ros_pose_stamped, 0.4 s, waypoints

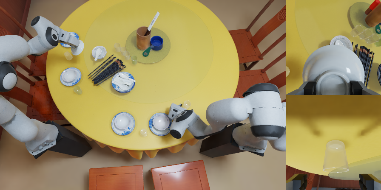R 175 -283 82, 74 -39 -55, 47 88 0, 70. L 566 493 259, 16 -37 -92, -41 -87 28, 44. Camera -225 -5 1264, 39 2 -92, 1 -100 -1
right_pose: {position: {x: 0.1752, y: -0.2825, z: 0.0821}, orientation: {x: 0.211, y: 0.856, z: -0.114, w: 0.458}}
right_gripper: {position: 0.0696}
left_pose: {position: {x: 0.5661, y: 0.4933, z: 0.2588}, orientation: {x: 0.960, y: -0.192, z: 0.115, w: 0.169}}
left_gripper: {position: 0.0435}

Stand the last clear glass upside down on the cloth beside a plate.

right_pose: {position: {x: 0.1750, y: -0.2811, z: 0.0805}, orientation: {x: 0.211, y: 0.856, z: -0.114, w: 0.459}}
right_gripper: {position: 0.0720}
left_pose: {position: {x: 0.6237, y: 0.5250, z: 0.2250}, orientation: {x: 0.973, y: -0.157, z: 0.110, w: 0.128}}
left_gripper: {position: 0.0302}
